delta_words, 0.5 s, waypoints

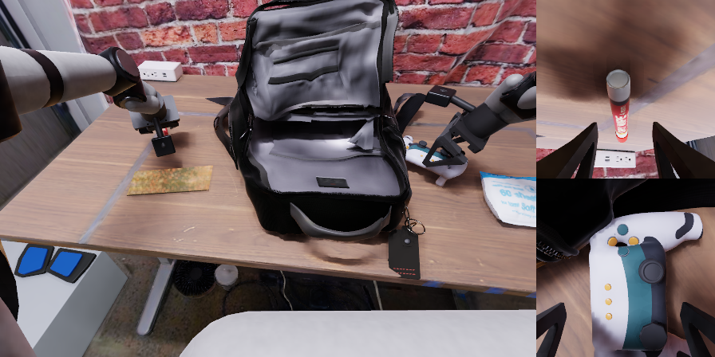R 369 376 452, -31 91 26, 67 1 74, 89. L -284 399 583, -21 84 50, -92 0 -39, 44. Base. Camera 440, 0 71 70, 100 0 0

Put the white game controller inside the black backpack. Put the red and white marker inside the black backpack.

R left 9 down 28 away 9 tipaway 1 open 1 L left 6 down 28 away 12 tipaway 0 open 1
